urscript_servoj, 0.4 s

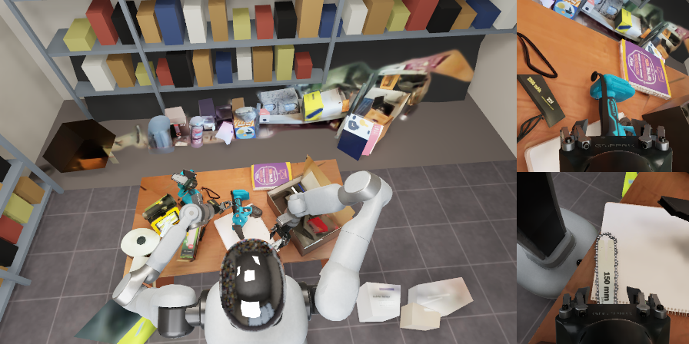R joints 42 62 -122 102 45 5 -32, 337 -108 63, -21 36 -91, 86 52 1, 59. L joints 48 -47 2 -101 -111 38 -38, 544 99 101, 50 -51 -71, -1 -81 58, 70. Camera -140 -8 1393, 56 -3 -83, -8 -100 -1
servoj([0.7328, 1.0809, -2.1223, 1.7850, 0.7859, 0.0917, -0.5626]) # right
rq_move(108) # right
servoj([0.8353, -0.8165, 0.0318, -1.7595, -1.9317, 0.6550, -0.6654]) # left
rq_move(79) # left

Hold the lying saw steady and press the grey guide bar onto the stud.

servoj([0.7104, 1.0930, -2.1199, 1.7748, 0.7806, 0.0912, -0.5478]) # right
rq_move(130) # right
servoj([0.8020, -0.8205, 0.0741, -1.7243, -1.9232, 0.6397, -0.6488]) # left
rq_move(101) # left
